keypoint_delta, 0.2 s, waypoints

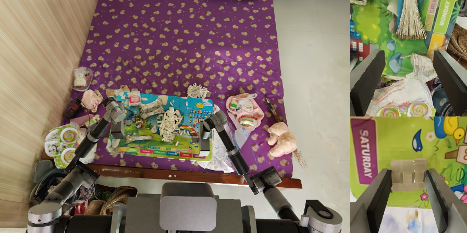R 152 1250 390, 1 100 -1, 2 1 100, 26. L -248 1152 442, 1 100 0, 7 0 -100, 36. Camera 1293, 1 91 41, 100 -1 0

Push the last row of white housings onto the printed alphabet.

R518503572499500504499500495 L500500500500500505500500496
